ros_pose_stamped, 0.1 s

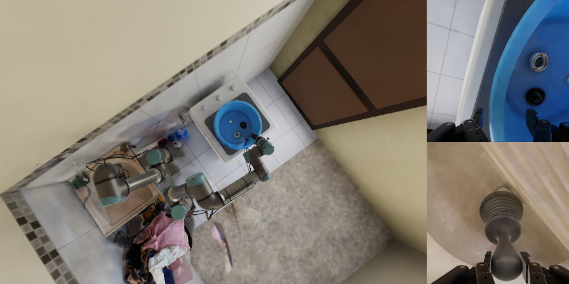R 503 -200 -10, 37 -24 -90, 51 86 -2, 41. L -781 -25 176, -13 -30 -95, 45 -87 21, 62. Camera -420 -67 1495, -3 -5 -100, -90 43 1
right_pose: {position: {x: 0.5026, y: -0.2000, z: -0.0096}, orientation: {x: 0.256, y: 0.940, z: -0.069, w: 0.217}}
right_gripper: {position: 0.0410}
left_pose: {position: {x: -0.7807, y: -0.0252, z: 0.1759}, orientation: {x: 0.962, y: 0.220, z: -0.098, w: 0.133}}
left_gripper: {position: 0.0619}

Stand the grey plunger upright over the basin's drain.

right_pose: {position: {x: 0.4995, y: -0.1998, z: -0.0644}, orientation: {x: 0.257, y: 0.939, z: -0.070, w: 0.215}}
right_gripper: {position: 0.0009}
left_pose: {position: {x: -0.7799, y: -0.0249, z: 0.1536}, orientation: {x: 0.962, y: 0.220, z: -0.098, w: 0.132}}
left_gripper: {position: 0.0623}
